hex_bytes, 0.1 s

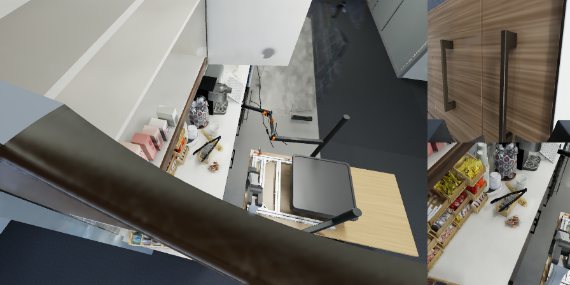R 99 1601 286, -77 63 -1, -63 -77 13, 38. Camera 1719, 0 84 54, 100 0 0

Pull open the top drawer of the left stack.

7F880C8508008008007C9
